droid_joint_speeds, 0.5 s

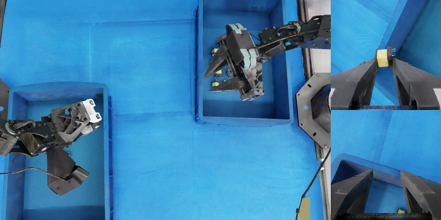R joints -26 -12 53 74 35 -101, 45 -123 137, -27 70 -66, 95 31 -6, 30. L joints -25 -12 44 38 45 14, -51 147 134, 27 -46 -85, -37 76 -53, 14. Camera -163 9 802, 21 -4 -98, 0 -100 4

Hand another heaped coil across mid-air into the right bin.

[0.00, 0.27, -0.17, 0.61, 0.34, -0.70, 0.49, 0.05, 0.14, -0.08, 0.76, -0.07, -0.60, 1.00]
